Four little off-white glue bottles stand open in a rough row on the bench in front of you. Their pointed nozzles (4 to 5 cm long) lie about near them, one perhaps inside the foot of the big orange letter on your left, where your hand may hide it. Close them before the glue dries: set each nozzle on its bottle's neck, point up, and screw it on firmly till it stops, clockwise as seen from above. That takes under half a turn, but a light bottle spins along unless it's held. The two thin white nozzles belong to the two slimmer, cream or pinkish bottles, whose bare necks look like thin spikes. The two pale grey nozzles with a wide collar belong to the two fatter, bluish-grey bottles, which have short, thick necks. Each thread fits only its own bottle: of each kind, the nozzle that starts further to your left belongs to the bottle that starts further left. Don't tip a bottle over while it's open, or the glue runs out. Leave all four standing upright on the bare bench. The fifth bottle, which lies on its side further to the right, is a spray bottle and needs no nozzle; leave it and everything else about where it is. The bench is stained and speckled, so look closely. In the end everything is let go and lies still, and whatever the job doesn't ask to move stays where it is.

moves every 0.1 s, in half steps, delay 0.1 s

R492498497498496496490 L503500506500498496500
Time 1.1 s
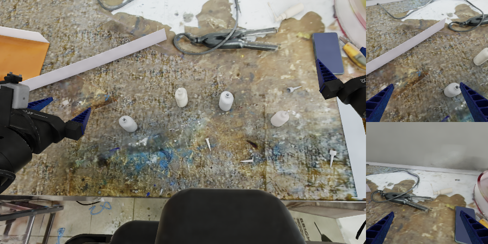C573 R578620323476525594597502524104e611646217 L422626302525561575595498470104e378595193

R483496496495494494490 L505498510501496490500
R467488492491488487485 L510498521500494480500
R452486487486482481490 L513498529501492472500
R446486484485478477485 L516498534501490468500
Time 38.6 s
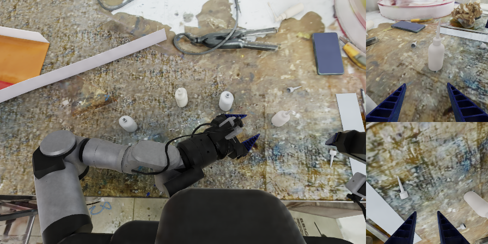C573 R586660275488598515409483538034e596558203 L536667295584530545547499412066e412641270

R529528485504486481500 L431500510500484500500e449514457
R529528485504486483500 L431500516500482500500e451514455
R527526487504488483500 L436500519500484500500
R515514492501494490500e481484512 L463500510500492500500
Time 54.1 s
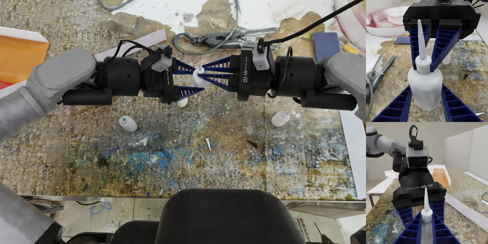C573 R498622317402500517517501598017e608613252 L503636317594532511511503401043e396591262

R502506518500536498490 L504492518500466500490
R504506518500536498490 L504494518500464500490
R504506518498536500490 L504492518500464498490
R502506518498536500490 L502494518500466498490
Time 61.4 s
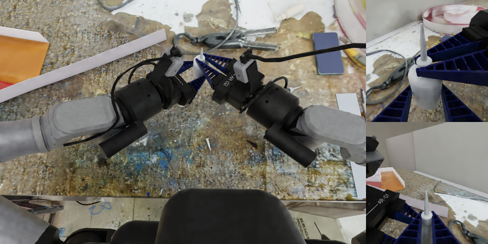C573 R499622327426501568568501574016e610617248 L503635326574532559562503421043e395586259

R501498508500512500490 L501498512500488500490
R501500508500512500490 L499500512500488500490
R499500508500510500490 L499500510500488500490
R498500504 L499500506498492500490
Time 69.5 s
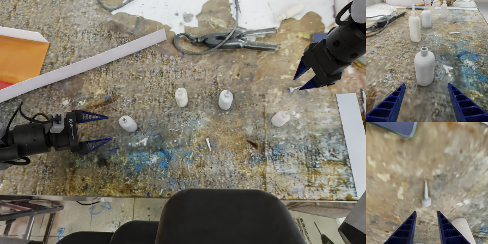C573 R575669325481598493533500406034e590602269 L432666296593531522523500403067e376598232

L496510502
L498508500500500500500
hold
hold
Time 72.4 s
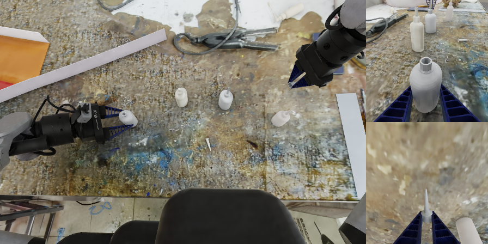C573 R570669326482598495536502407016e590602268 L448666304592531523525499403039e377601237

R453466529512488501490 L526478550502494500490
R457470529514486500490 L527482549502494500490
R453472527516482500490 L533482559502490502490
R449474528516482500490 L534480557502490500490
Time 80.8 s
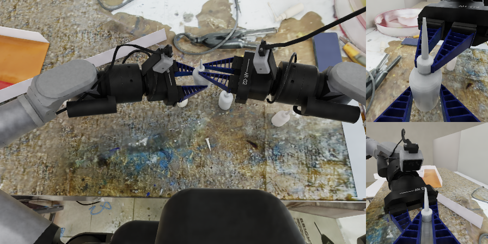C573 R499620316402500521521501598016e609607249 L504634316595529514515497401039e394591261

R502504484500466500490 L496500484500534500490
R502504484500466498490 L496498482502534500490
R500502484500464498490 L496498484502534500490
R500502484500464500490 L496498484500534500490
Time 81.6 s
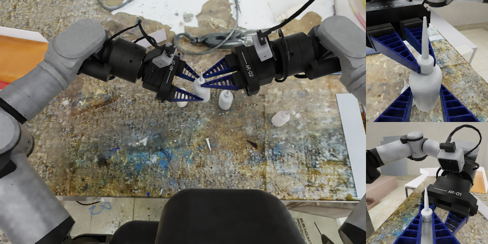C573 R499621309403499476476500597016e595610265 L503635308591530470469497405039e408596273

R502510520498530498490 L500494522500468498490
R502508516500534498490 L500492520500464498490
R502510514498536498490 L500494518500464498490
R504508514498536500490 L502494518500464498490
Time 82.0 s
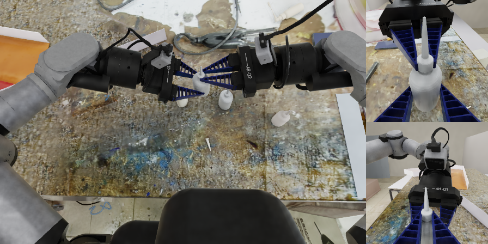C573 R499621314400500501501501600016e603608257 L504635314595529495495498400039e400594267

R504508514498534500490 L502494516500466500490
R502508516498536498490 L500494518500464500490
R502508518498536498490 L500494520500464498490
R502508516498536500490 L500494518500464498490
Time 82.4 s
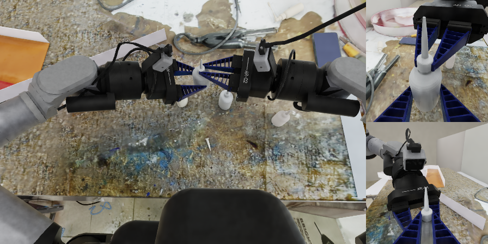C573 R499622318403499524524500597016e609607250 L504635318594529517519498402039e394592261

R504508518498536500490 L500494518500464498490
R504508518498536500490 L500494518500466500490
R504506518498536500490 L500496520500466500490
R502504518496536500490 L500496520500464500490
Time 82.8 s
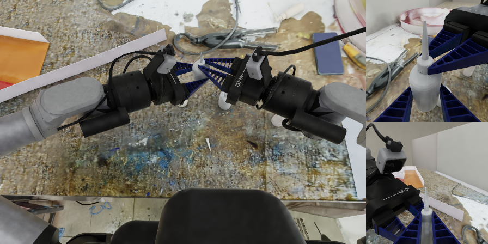C573 R499622323413499549549500587016e612612245 L504635323586529541544498410039e392591258

R502504518496538500490 L500496520500464498490
R502504518498538500490 L500496520500464500490
R502506516498532502490 L500496518500466500490
R501504510498520502490 L501494510502480500490
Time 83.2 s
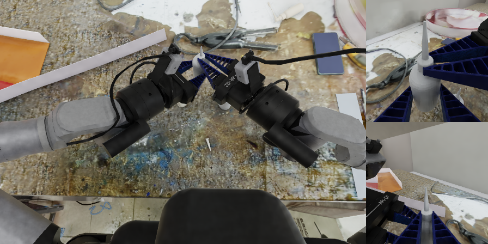C573 R500622327429500571571501571016e609624247 L503635328572530563566497425039e394591260

R500502502498508500490 L500496502502494500490
R500498500 L502496500
R500496500
R502494498
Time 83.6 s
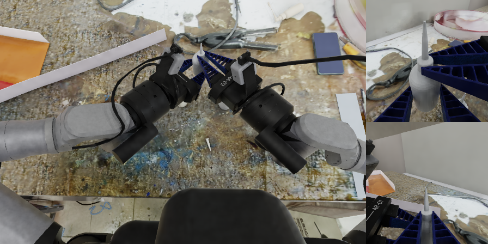C573 R500621328434500575575501566016e607628250 L503634329568529567571498429039e396591262

R502492498
R500490498
R500486500
R500488500
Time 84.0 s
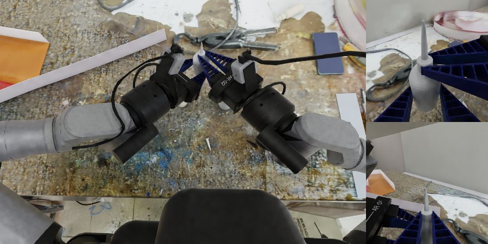C573 R500621328434501575575502566016e607626250 L503634329568528567571498429039e396591262

R498490498
R498490498 L498504500
R498490500 L498504500
R498490500 L498504498
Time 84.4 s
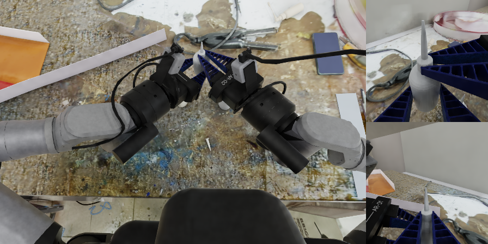C573 R500621328434501575575502566016e607626250 L503634329568528567571498429039e396591262

R498492498 L498506498
R500492498 L498506498
R500494498 L498506498
R500494498 L498508498
R498496498 L498508498
L498508498
L498510498
L498510498
L498510498
R500498500500498500515 L498510498
R500498500500498500515 L498510498
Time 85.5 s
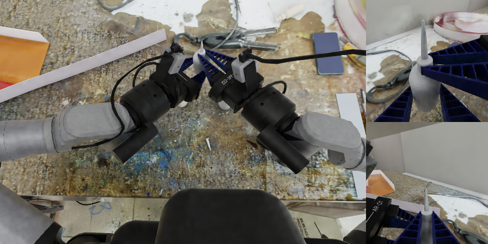C573 R500620328434500575575501566017e607626250 L504633329568528567571499429039e396591262

R500500500500500500512 L498510498
R504518504
R502516500
R502510502
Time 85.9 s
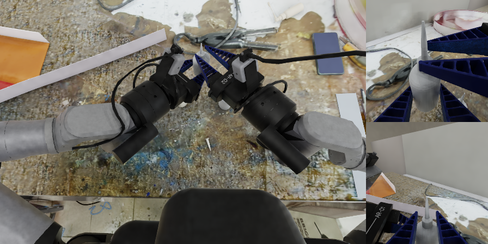C573 R500618328434499575575501566030e608625250 L503635329568529567571498429039e396591262

R502506502
R497504490500486500500 L500498486500514500490
R494504481500470500500 L501498474500530500490
R502510478498468500500 L493500475500532500490
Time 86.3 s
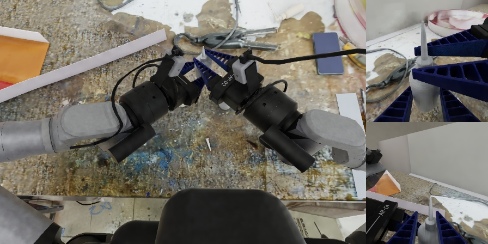C573 R499619326427499569569501573030e609623248 L504634325574529561564498423039e394591261

R503510475500468500500 L493502475500532500490
R501508474500466498500 L493500475500534500490
R503506475500466498500 L493500477500532500490
R503504474502468498500 L493498477502532500490
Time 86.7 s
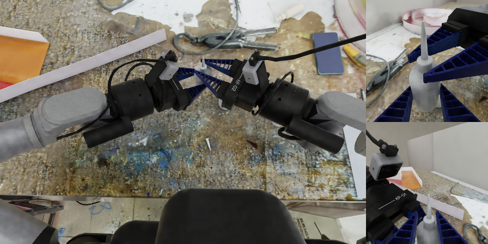C573 R498620319412500548548502588030e613611244 L504635318587529539542497409039e391591257

R501504474500468498500 L495498474502534500490
R501502474500466500500 L493500475500532500490
R503502474500466500500 L495500474500532502490
R501502472500466498500 L495502474502534502490
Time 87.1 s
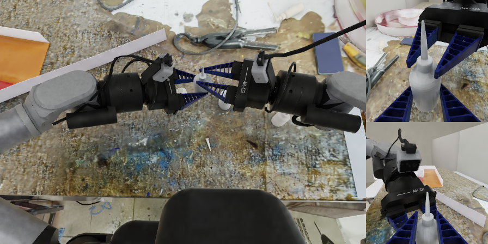C573 R498621312403499524524502597030e611604246 L504634311594529516518497402039e391591258

R499500474502466498500 L497500474502534500490
R501500488502482500469 L497500488500518500490
R500502502500496500469 L498498502
R500502502500500500483
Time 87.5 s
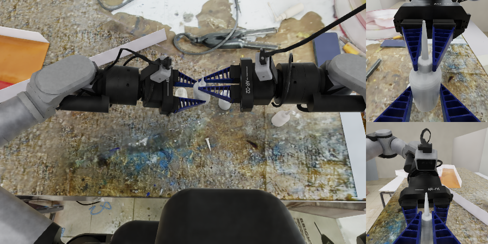C573 R498621308400500506506501600017e608603251 L503635307596529499500497400039e394592261

R500502500500500500484
R500502500500500500484
R500502500500500500484
R500502514500516500490 L500498516500484500490
R501504528500530500490 L501498530500470500490
R501504526498534500490 L501498528500466498490
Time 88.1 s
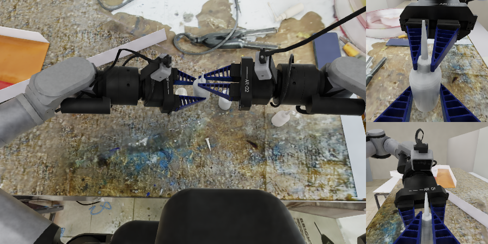C573 R498621311401500514514501599016e609604249 L503635310595529507508498400039e393592260

R501504528498534500490 L501498530500466498490
R501504528500534498490 L501498528500466500490
R503502528500534500490 L499496530500464500490
R503500528500534500490 L499496530500464500490
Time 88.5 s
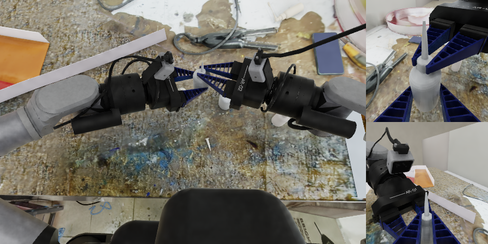C573 R498621318408500539539501592017e612607245 L504635317591529531533498406039e391591257

R501500528498534500490 L499498530500464500490
R501500526498532502490 L499496528500468500490
R502500522500526502490 L500496522500474498490
R502498516500520500490 L502496520502480500490
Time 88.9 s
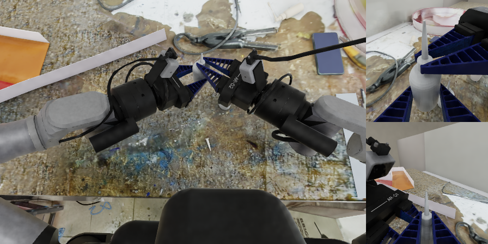C573 R499621324420500560560501580017e612620245 L503635323580530552555497416039e391590257

R501500508498512500490 L501496512502488500490
R501500506498510502490 L501496508500490500490
R501502508500512500490 L499498510500488500490
R499502510500512500490 L499498512500488500490
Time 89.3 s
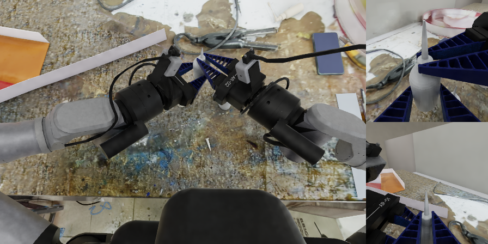C573 R499621326427500568568501573017e609627247 L503635326575529559563497422039e393590259

R499500510500510500490 L499496512502488500490
R501500510500510500490 L499496512502488500490
R501500508498512500490 L499496510502488500490
R500500504498506500490 L501496506500494500490
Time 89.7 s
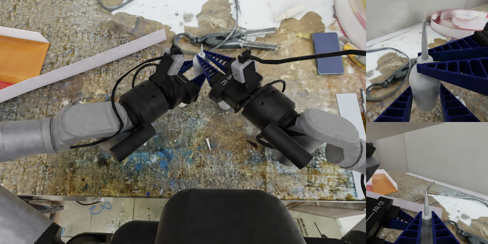C573 R500621329432500574574501568016e607631249 L503635328569529566569498428039e395590261

L500496502
Re496510498
Re496512500
hold
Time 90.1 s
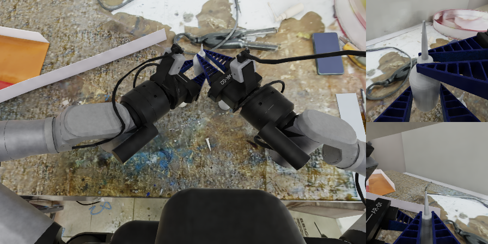C573 R500621329434500575575501566016e605632250 L503635328568530567570497429039e396590262

hold
hold
R498500500500500500520
R498498500500500500520
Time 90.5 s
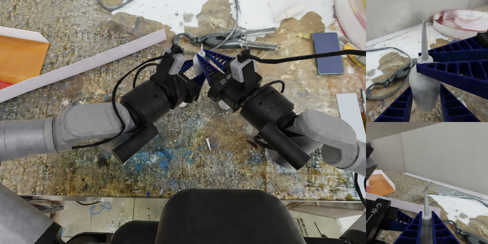C573 R500621329434500575575501566018e605633250 L503635328568529567570498429039e396590262

R500496500500500500516
R502496500
R507496493
R515496486
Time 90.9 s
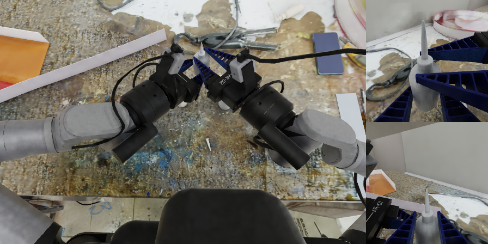C573 R500621329433501575575502567034e606633249 L503634329568529567570498429039e396590262

R525496473 L495496511
R534496462504498498500 L488492523500502500490
R530500459507490491500 L468488538500508500490
R524504463509486487500 L451490546500512500490
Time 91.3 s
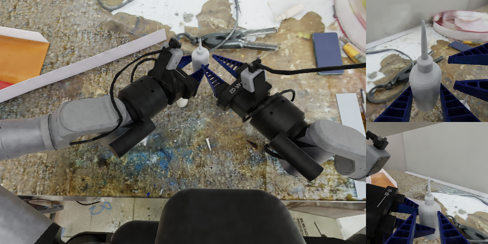C573 R505621322432501573573500568034e611629242 L502633331570529565568498427039e395590261

R514504480507492491500 L460492539500506500490
R508506485507488489500 L456504519500510500490
R506506479510482483500 L442512506500520500490
R511510487508486483500 L433518511498514500490
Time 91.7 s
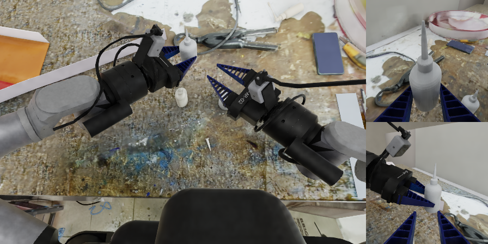C573 R507623317425503566565490575034e616620235 L493632336577529558560498420039e391589256

R507508487508484485500 L439524499498514500490
R506510485510482483500 L442530482500518500490
R509510487510484483500 L438532481498516500490
R509508487508484485500 L443532474498514500490
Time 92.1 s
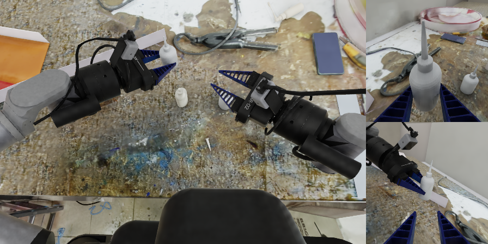C573 R508625313418509556553478582034e618607232 L481636334583529547550498413039e386592250

R507508487510484485500 L444536468500514500490
R507510487510484483500 L448538465498514500490
R504510485510484483500 L450536465498512500490
R505508489510484483500 L452538461500510500490
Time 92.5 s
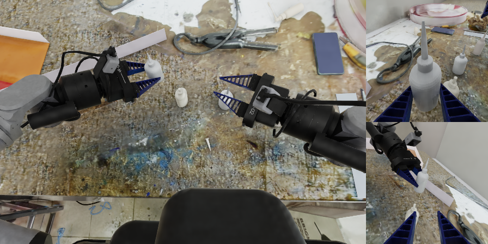C573 R509628310413515546540468586034e617597231 L471643327588529538540499408039e383594246

R505510489510482483500 L451538459498510500490
R505508489510482483500 L455538457498510500490
R505510489510484483500 L455540457498508500490
R505508489512484485500 L457540456496508500490
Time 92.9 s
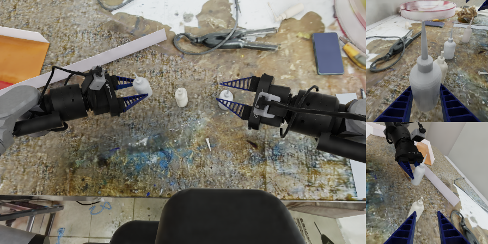C573 R510631306410525535522457588034e616592231 L460651317591529530531499405039e380596241

R503508488510482485500 L459540454498506500490
R503510488510482483500 L459540452498506500490
R501508488510482483500 L462540450498506498490
R501510488510480483500 L465544454498506500490
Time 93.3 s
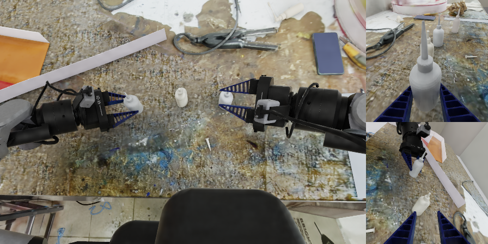C573 R511633303409532526507451587034e615591232 L453657309592529525527499404039e379596238

R500514486512478481500 L465550454496504500490
R501510492510484485500 L474536469
R501510490510482485496 L484534482498500500490
R502516484514476478500 L491538487
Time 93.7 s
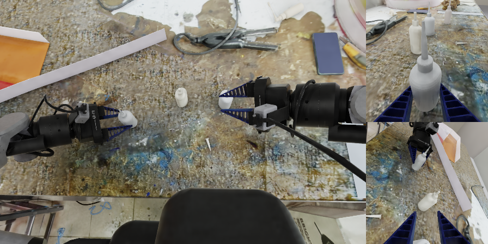C573 R511636300411542516489445583034e614590235 L447665302593529522524499403039e378598237

R502516482516474476500 L497538488
R500516484514474476500 L499526494e498522504
R498518484514474476500 L500516498e498520500
R498518484516472476500 L500510500
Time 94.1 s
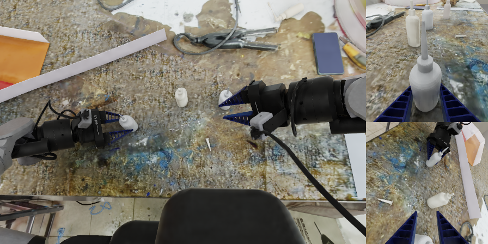C573 R512640296417556504464442573032e611589239 L447671300593529522524499403039e378601238

R498518484514472476500 L500504500498502500529
R498518484514472476500 L500500500500502500529
R498518486516474476500 L492496497500500498524
R498520486516474476500 L481492494500500498506
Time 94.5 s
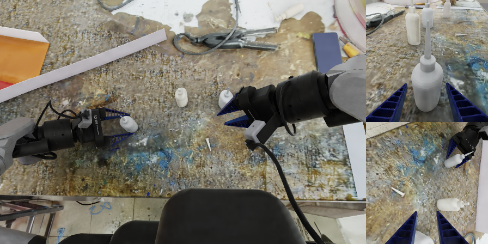C573 R512645292429570495441444559032e607588245 L446672300593529521523498403064e377602238

R496522484514472476500 L463482492
R496522484514472476500 L455470491
R495520487514474478500 L470452497498502500500
R495520487514474478500 L488436503500504500500
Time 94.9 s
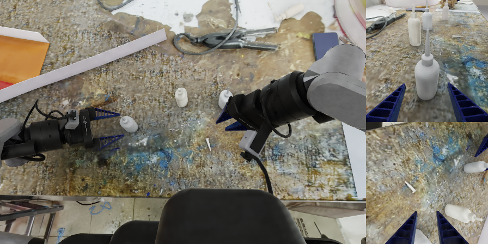C573 R512649289443582490422452541032e603585251 L440667299593529521523498403067e377599235

R495514490510482485500 L499448506
R495512492509484487500 L509450507502504500500
R497516490508482485500 L519440508500506500500
R495516489508480485500 L521432512502506500500
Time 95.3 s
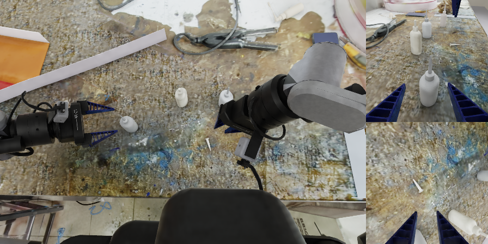C573 R511653287457589489412460525032e597583256 L440654300594529519520498402067e377595233

R493516491510480483500 L525434511502508500500
R493518493510480483500 L530434515502510500500
R493518491510480485500e475504525 L530438517502508500500
R493520493510480485500e473506527 L537446522502510500500
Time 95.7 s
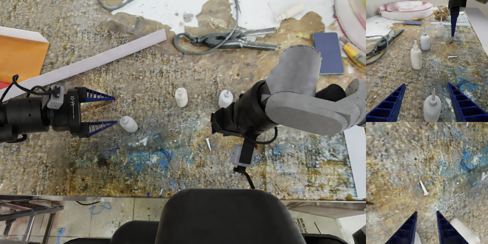C573 R511657286468594489406469512032e592582259 L444642303594529514515498401067e378593233

R487520491510478483500 L545450525500512500500
R489518493508482485500 L543458524502512500500
R489520495508480485500 L547478527502514502500
R488526497510478481500 L556496534500516502500
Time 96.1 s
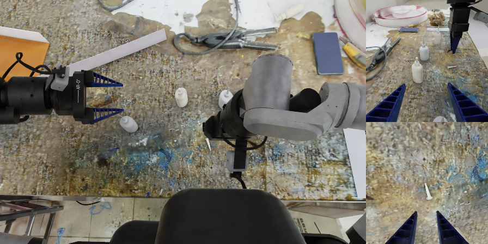C573 R509661284480598492402480498032e585582264 L453633308595530507508499400067e380594240

R486520498508482485500 L547500527502514500500
R486516502509484487500 L537520524502510500500
R487518505510484485500 L539542526500510500500
R484518504509484487500e458510521 L539546522498510500500
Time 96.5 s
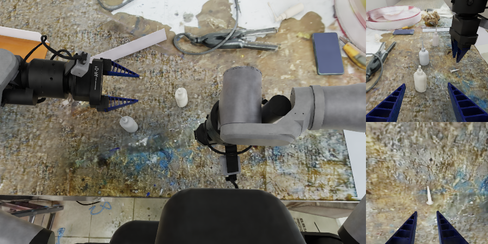C573 R507666284493600496402492484032e577581269 L462635314595530498498500400067e385598252

R488512503505488491500e473512515 L528554517498508500500
R490508501504492496500 L524564516500508500500
R490506503504494496500 L522568514498506502500
R494504501 L511538509
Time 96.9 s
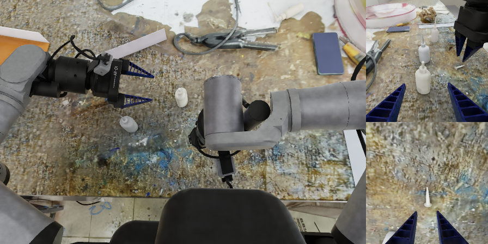C573 R505669284499600499403499477032e571583271 L469647317595530492492501400067e390605261

R496500502 L507532505498502500500
L509536505
L510540503498504500500
L506532503
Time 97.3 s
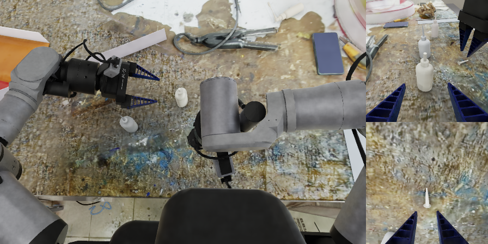C573 R505669284500600499403500476032e570583272 L471653319595530491490500401067e394609264

L506526501
L504520500
L504518502
L502516502
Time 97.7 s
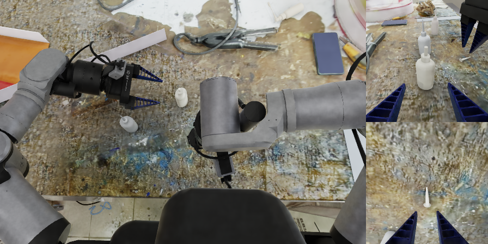C573 R505669284500600500403500476032e570582272 L472657320595530490489500401067e395611266

L502516502
L502516500500502500500
L504514500
L502514500
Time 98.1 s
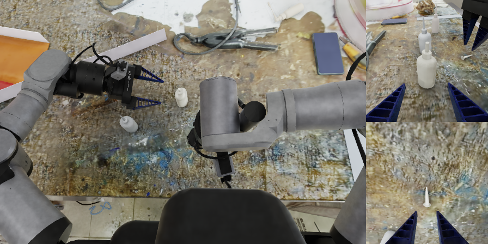C573 R505669284500600500403500476032e570582272 L473660320595530489489501401067e396613267

L502510498
L500508496
L500504498
L500504498
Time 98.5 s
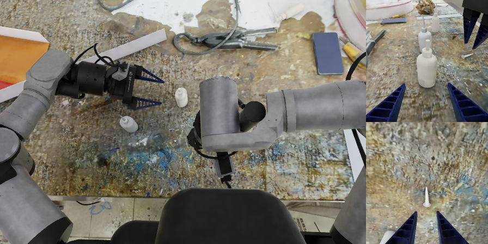C573 R505669284500600500403500476032e570582272 L473661320595530489488501401067e397614268

L502504498
L502504496
L502504498
hold
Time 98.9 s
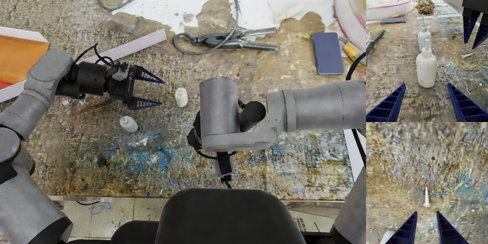C573 R505669284500600500403500476032e570583272 L473661320595530489488500401067e397614268

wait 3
R500510502 L514504498
R500520504 L528508497
R502538502 L545514491
R502546500 L555516490
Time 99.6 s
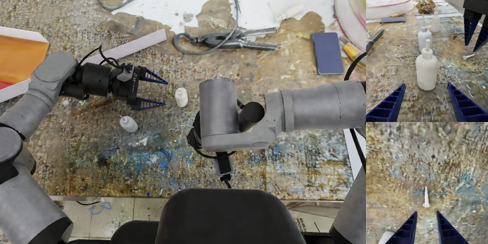C573 R504671285500600501403500475032e569584272 L477663320595531489489500401067e398614268

R504540496 L553516490
R504530496 L548512493
R502520496 L534508494
R502514496 L522504496
